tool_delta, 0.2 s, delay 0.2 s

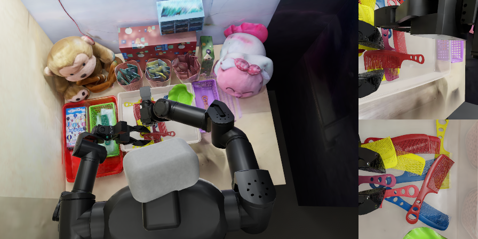R -148 1296 390, -1 99 15, 99 -1 16, 27. L -165 1279 311, 81 59 7, 9 0 -100, 39. Camera 1313, -1 95 30, 100 1 0

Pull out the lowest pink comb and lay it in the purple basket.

R500500500500500500473 L500500500500500500462
